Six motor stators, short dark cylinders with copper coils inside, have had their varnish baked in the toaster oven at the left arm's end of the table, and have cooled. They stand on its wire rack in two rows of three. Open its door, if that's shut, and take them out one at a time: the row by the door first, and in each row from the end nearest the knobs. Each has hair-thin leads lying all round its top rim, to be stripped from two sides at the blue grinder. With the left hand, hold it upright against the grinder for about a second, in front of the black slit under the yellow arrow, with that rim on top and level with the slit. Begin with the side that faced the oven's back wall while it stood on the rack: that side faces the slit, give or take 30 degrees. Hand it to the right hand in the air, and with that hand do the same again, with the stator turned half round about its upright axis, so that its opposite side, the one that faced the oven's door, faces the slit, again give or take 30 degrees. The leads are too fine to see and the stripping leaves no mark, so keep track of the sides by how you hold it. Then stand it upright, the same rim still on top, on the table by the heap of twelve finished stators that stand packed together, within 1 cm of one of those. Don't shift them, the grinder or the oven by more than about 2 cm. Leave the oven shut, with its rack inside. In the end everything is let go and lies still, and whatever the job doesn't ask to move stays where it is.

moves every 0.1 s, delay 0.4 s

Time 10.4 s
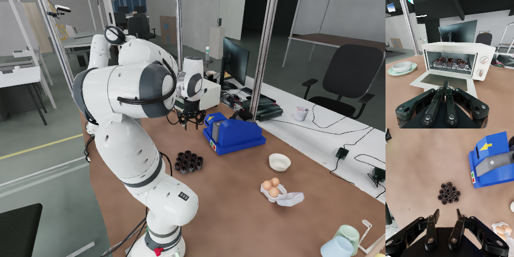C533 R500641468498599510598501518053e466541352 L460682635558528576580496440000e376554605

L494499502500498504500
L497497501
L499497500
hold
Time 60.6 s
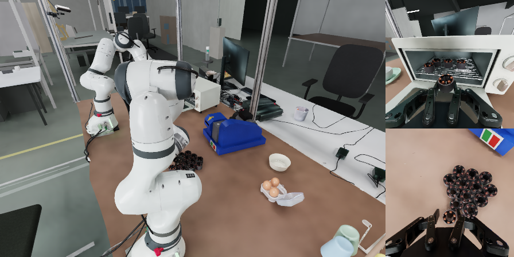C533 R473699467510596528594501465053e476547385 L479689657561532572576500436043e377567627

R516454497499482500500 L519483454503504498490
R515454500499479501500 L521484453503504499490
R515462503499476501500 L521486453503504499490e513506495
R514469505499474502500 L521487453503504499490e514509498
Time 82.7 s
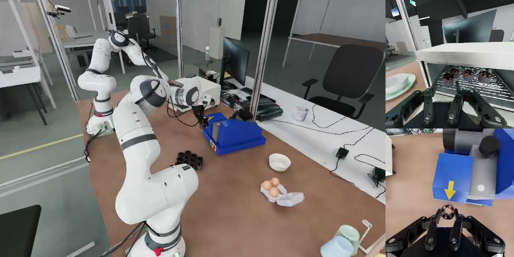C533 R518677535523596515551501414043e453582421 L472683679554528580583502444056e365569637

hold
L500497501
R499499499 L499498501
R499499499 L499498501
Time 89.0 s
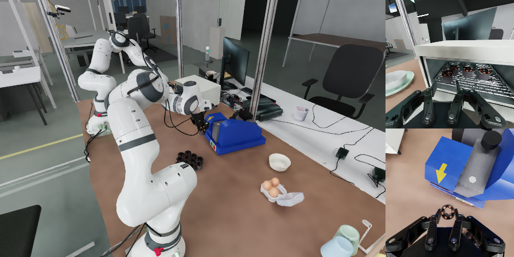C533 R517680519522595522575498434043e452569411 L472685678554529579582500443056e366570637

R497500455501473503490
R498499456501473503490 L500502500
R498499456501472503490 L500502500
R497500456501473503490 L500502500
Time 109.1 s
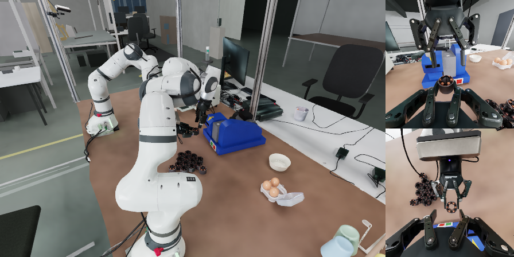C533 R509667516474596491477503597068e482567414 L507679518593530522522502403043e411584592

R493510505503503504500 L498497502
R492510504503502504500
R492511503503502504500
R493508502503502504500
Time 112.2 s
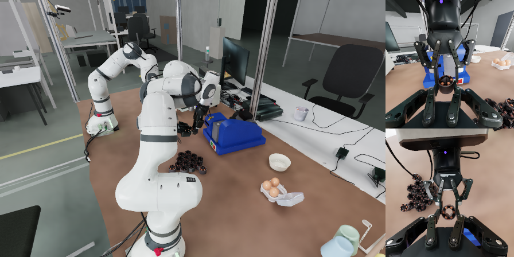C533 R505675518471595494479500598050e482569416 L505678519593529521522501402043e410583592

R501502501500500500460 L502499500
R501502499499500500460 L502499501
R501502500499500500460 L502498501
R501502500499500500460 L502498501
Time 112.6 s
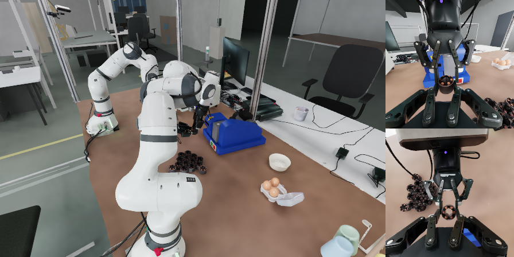C533 R505675518471595494479499598047e482569416 L505679519593530521522501402043e410583592

R501501500 L501500501500500500537
R501500500 L501502501500500500537
L501502501500500500537
L501502500500500500528
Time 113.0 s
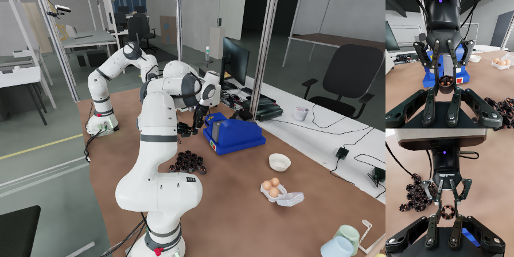C533 R504675518471595495479499598044e482569416 L505679518593530521522500402043e410583592

R500497501 L488502497500501500515
R500493502 L475501494
R500490503 L460500494500501501500
R500491502 L449499496500500501500
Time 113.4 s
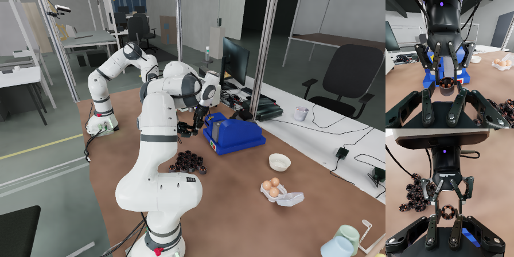C533 R505676518471595494479500598043e482570416 L506678519593529522522500403072e410583592

R500493500 L450501515500496502500
R500496498 L456501533500492502500
R500498497 L464502549500490502500
R500499497 L470502557500489502500e479471508
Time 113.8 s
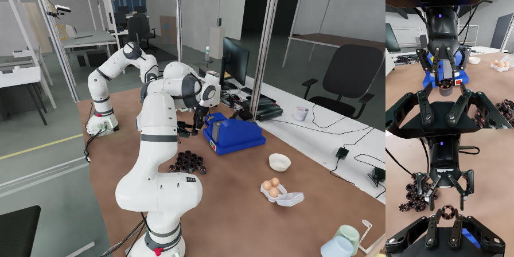C533 R505676518471595494479500598044e482570417 L503676517594528521522500403080e410583592

R500499498500504499490 L472502559500489503500e478470509
R500499499500508499490 L473501558501489502500
R500499501500515499490 L474500556501490502500
R500500502500521500490 L474500555501491501500
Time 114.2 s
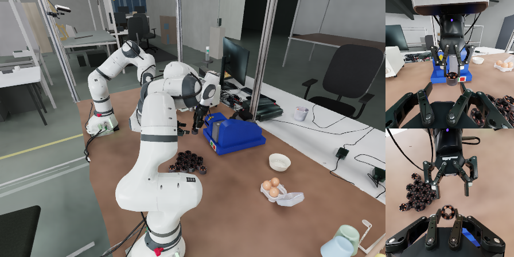C533 R505675519471595494478500598044e482570417 L495676522592528528530499404080e409580593

R500500504501526500490 L474502555500492501500
R499501504501528500490 L475503556500492502500
R498501504501530500490 L476503556500493502495
R497501503501530500490 L477503555500494502495
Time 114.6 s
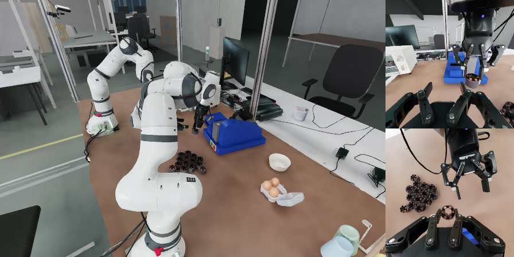C533 R506675519471596495485501599043e482570417 L492676538588528538540500408080e405576597

R496500503501530500490 L478504554500495502493
R496500503502530500490 L479505552499496502500
R497500503502530500490 L480505551499497502500
R497500502501530500490 L481505550499497502500
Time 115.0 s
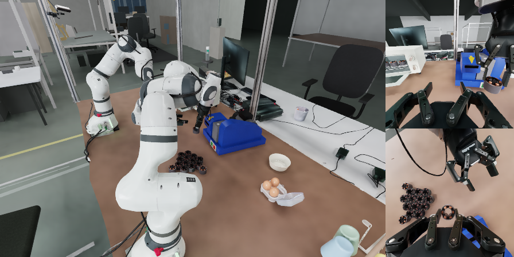C533 R507675521471596501508501600043e482569416 L490675551585528545547500411080e401573601

R497500502501530500490 L482504550499498502500
R498499503501530500490 L482504549499498501500
R498499503502530500490 L482505549499499501494
R498499503502530500490 L482505549500498501494
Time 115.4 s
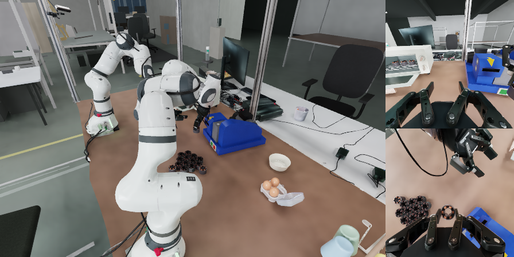C533 R508676523473596511539501592043e480566414 L487676569581528551554500416073e395569607

R498499502502530500490 L482506549500498501492e474484509
R498499502501530500490 L483506548499498501500e475486509
R498499502501530501490 L483508548499498502500
R499499503502530501490 L483509548498498502500
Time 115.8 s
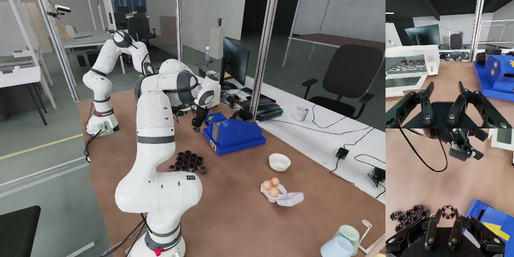C533 R508676524478596518564501577043e478565412 L486676584578528555558500418070e389566612

R499499503502530500490 L483508548499498502495
R500499503502530500490 L482507547499498502495
R499498503502530500490 L482506547499498501488e477488505
R500498503502530500490 L482506546499498501492e477489505
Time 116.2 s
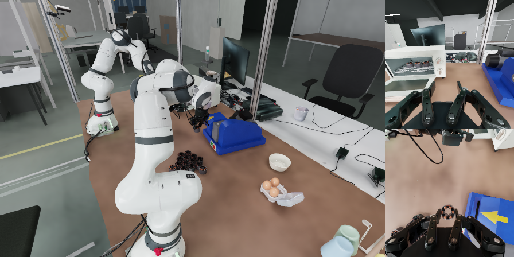C533 R509676526484596523583501555043e475564411 L485676599576528559561500421065e384564617

R501499503501529499490 L482507547498498502493
R502500503501529499490 L482509546498498502500
R503501504501529498490 L485508546498498502500
R505502505501529497490 L489507546498498502500
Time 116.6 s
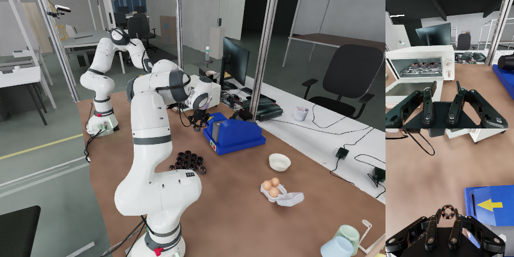C533 R509676527491596527596501528043e472563411 L484676614573527562565500424056e379563621

R506504506500529496490 L497508545498498501500
R507504506500528495490 L502509545
R508504507500528495490 L509512542
R508503509500528495490 L514515540497500502500
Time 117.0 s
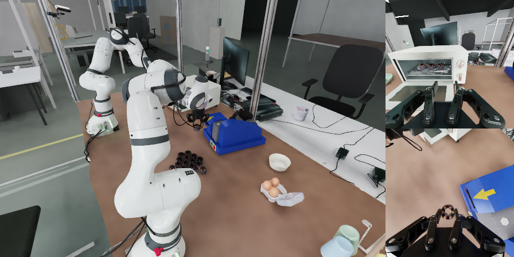C533 R508675528496596529600504499043e469563410 L482677628571527565567501426052e374563625

R509502510500528495490 L520519536496500502500
R509502512500528494490 L525523533496501502500
R508502511500528495490 L530527529496502503500
R507502511499527495490 L531530526497503504500
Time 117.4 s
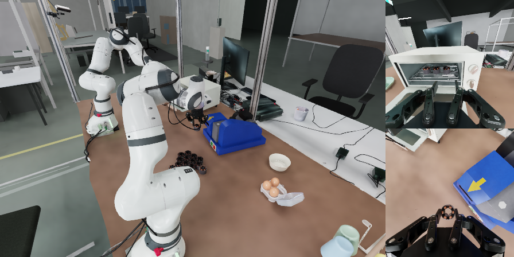C533 R509675528504596528595504470043e464565411 L484677643570526567569501428052e372564627

R507501510499519495490 L524528516497502504500e519520508
R507500510499519495490 L522527513497502504500e520517503
R508500509499520495490 L520523509498503504500
R507499507499517495490 L516517504498504504500
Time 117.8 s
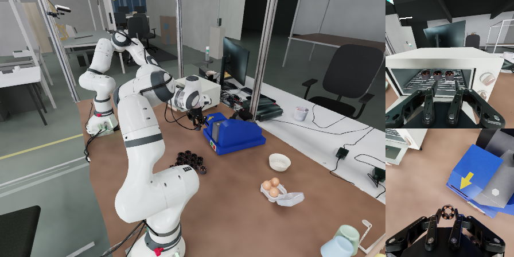C533 R510676530512596525583504444043e459568413 L491678654570525567569499428052e373568631

R512500509499516494490 L510514501498503503500
R515500510499515494490 L503514499498502504500
R518501511499514494490 L500514497498502504500e508499492
R515501510500510494490 L498515495498502504500e509497491
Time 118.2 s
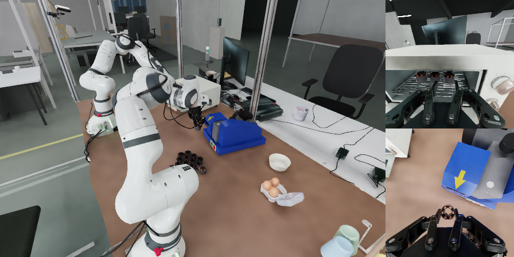C533 R510676531516596521569504428043e456571415 L498682660570526566569499428052e377573634

R515501510500507495490 L498513495499502504500
R514502509500505495490 L498510495498502503500
R515501508499505496490 L497506496
R515501508499505496490 L497502499
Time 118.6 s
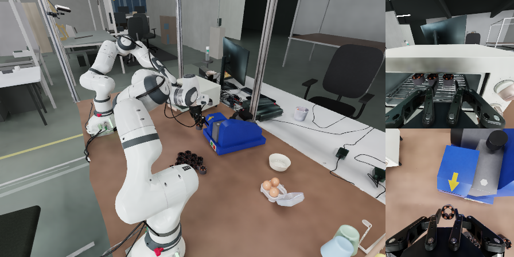C533 R513676532520596517558503419043e455575417 L500683662570526566569499427052e378575634

R516501508500505496490 L496499501
R513501508500504496490 L497498501
R510501507500503496490 L497497500e503493492
R506501506500502496490 L498499499e503495492
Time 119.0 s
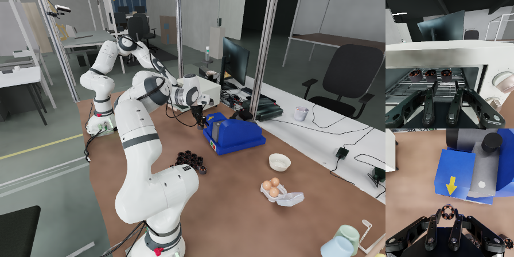C533 R515676534521596516554502416043e456577419 L501686660571529564567501426052e380575633

R505501506500501496490 L498500498
R504501505499501496490 L498500498
R504502505499501496490 L498501499
R505502504499501496490 L497502500
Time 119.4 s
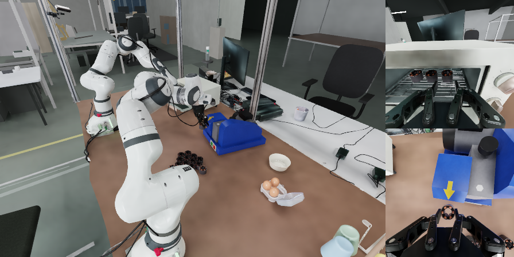C533 R518676534522596516551502414043e457578420 L500686661571529564567500426052e380574632

R504501503500500497490 L497502501
R504501501 L497502500
R502499500 L498501499
R501498499
